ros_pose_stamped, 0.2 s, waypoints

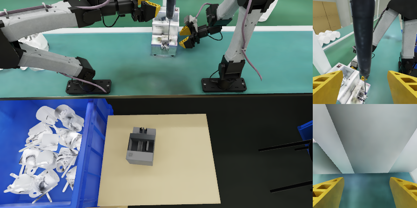R 279 -137 39, 8 89 -45, 100 -9 -2, 68. L 158 10 311, 36 -92 -15, -93 -37 0, 65. Camera -447 11 691, 46 -1 -89, -2 -100 0
right_pose: {position: {x: 0.2786, y: -0.1369, z: 0.0389}, orientation: {x: -0.632, y: -0.569, z: -0.384, w: 0.359}}
right_gripper: {position: 0.0676}
left_pose: {position: {x: 0.1582, y: 0.0095, z: 0.3108}, orientation: {x: 0.626, y: -0.426, z: 0.539, w: 0.368}}
left_gripper: {position: 0.0651}

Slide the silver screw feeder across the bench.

right_pose: {position: {x: 0.2797, y: -0.1229, z: 0.0414}, orientation: {x: -0.629, y: -0.570, z: -0.388, w: 0.360}}
right_gripper: {position: 0.0665}
left_pose: {position: {x: 0.1583, y: 0.0094, z: 0.3103}, orientation: {x: 0.626, y: -0.426, z: 0.539, w: 0.368}}
left_gripper: {position: 0.0657}
